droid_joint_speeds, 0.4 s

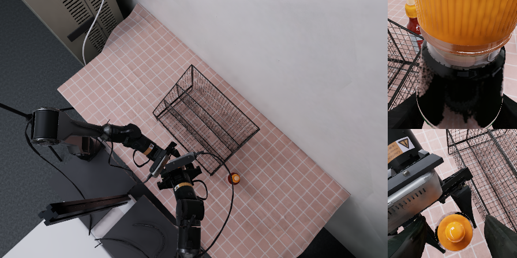R joints 41 69 -57 19 46 -33, 199 -39 246, 25 56 -79, 92 -40 1, 56. L joints -43 89 -35 66 -36 -45, 199 -41 149, 18 -85 -49, -98 -21 0, 55. Camera 195 -129 1066, 16 16 -97, 70 -71 0

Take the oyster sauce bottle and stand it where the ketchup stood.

[-0.15, -0.19, -0.05, -0.01, 0.25, 0.03, 0.44, 0.04, -0.04, 0.05, 0.01, 0.00, -0.01, 0.59]
